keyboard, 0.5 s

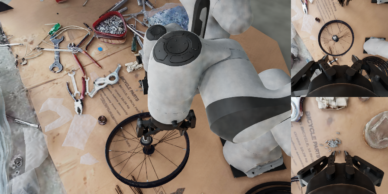R 36 842 602, 0 100 1, 90 0 43, 30. L 53 563 249, 2 100 2, 99 -2 17, 85. Camera 861, 0 84 55, 100 0 0

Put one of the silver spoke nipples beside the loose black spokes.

R> f5 x30
